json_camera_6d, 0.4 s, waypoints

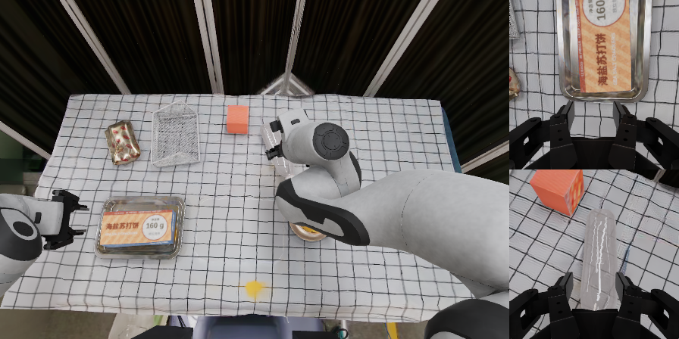R 81 -62 821, -18 -3 98, 92 -36 15, 50. L -448 130 706, 10 20 97, -1 98 -20, 46. Camera 855, 1 -37 -93
{"right": {"position": [0.081, -0.062, 0.821], "rotation": [-0.345, -0.934, -0.094, 0.922, -0.356, 0.153], "gripper": 0.050}, "left": {"position": [-0.448, 0.130, 0.706], "rotation": [0.995, -0.008, -0.104, -0.013, 0.979, -0.203], "gripper": 0.046}}

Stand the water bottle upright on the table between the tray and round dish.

{"right": {"position": [0.089, -0.056, 0.829], "rotation": [-0.362, -0.928, -0.090, 0.913, -0.373, 0.164], "gripper": 0.050}, "left": {"position": [-0.453, 0.127, 0.702], "rotation": [0.995, -0.009, -0.095, -0.010, 0.980, -0.199], "gripper": 0.046}}
